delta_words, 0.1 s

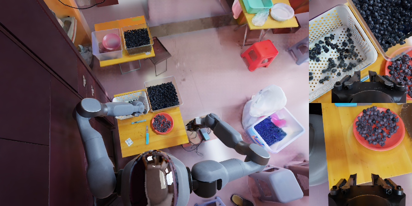R 266 1351 277, -42 91 1, 0 -1 100, 33. L -104 1302 405, 7 98 20, 95 0 -31, 21. Camera 1459, 0 94 35, 100 1 0

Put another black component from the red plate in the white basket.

R right 0 tipaway 0 open 1 L right 24 down 9 near 17 tipright 1 close 1
